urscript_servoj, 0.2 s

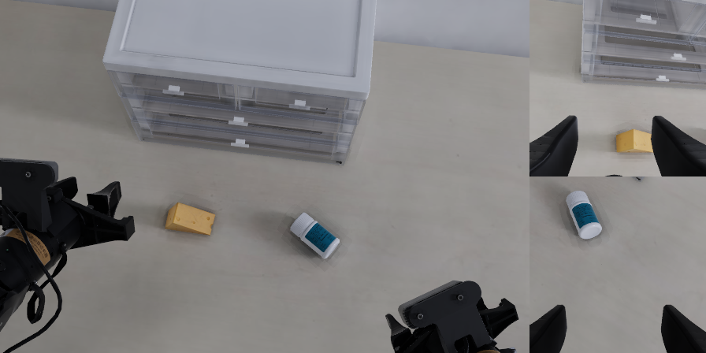R joints 14 57 -28 10 28 -20, 230 -187 157, 54 29 -79, 54 -84 6, 65. L joints -21 61 -40 13 25 -29, 305 224 232, 75 -13 -65, -3 -99 16, 50. Camera 99 -13 882, 36 5 -93, 14 -99 0
servoj([0.2437, 1.0031, -0.4957, 0.1751, 0.4944, -0.3492]) # right
rq_move(87) # right
servoj([-0.3666, 1.0708, -0.7023, 0.2291, 0.4440, -0.4975]) # left
rq_move(125) # left

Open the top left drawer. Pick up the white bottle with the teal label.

servoj([0.2588, 1.2089, -0.6182, 0.2276, 0.5281, -0.4766]) # right
rq_move(88) # right
servoj([-0.4214, 1.2380, -0.8424, 0.3358, 0.4912, -0.6056]) # left
